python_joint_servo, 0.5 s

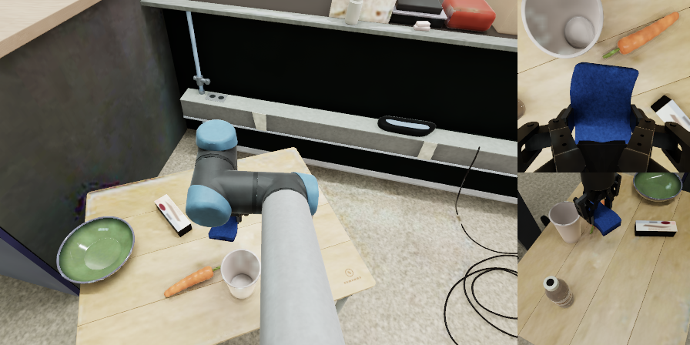R joints -184 -76 99 -113 -90 -180, 570 98 179, 0 1 -100, 7 100 1, 59. Camera 163 40 825, 66 -4 -75, -3 -100 3
arm.servo_j([-3.206, -1.322, 1.732, -1.976, -1.568, -3.140])
arm.gripper.move(0.059)

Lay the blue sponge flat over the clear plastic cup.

arm.servo_j([-3.213, -1.345, 1.751, -1.974, -1.568, -3.144])
arm.gripper.move(0.018)
